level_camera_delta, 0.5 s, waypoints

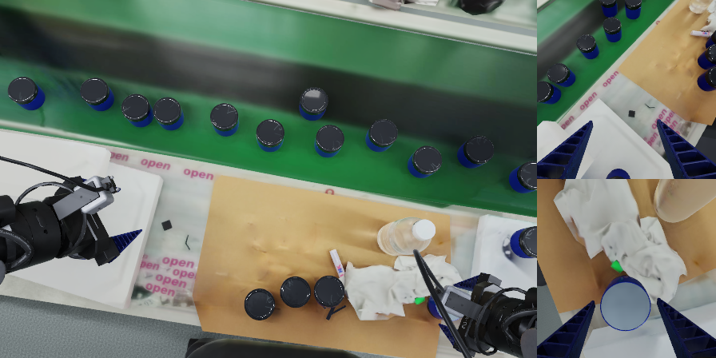R 351 974 -43, -31 94 15, 42 -1 91, 81. L -242 826 120, 55 77 32, 50 0 -87, 81. Camera 1023, 0 98 21, 100 0 0

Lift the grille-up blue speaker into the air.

R498511500499500500464 L500500500500500500502
